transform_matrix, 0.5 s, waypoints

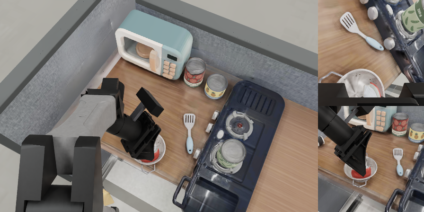R 216 12 41, 24 -62 -75, -48 -74 46, 26. Camera 64 -106 757, 37 20 -91, 48 -88 0
matrix: 0.844 -0.481 0.239 0.216 -0.248 -0.744 -0.621 0.012 0.476 0.465 -0.747 0.041; gripper: 0.026

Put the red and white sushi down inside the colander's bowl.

matrix: 0.814 -0.499 0.298 0.231 -0.224 -0.742 -0.632 0.016 0.536 0.448 -0.715 0.041; gripper: 0.001
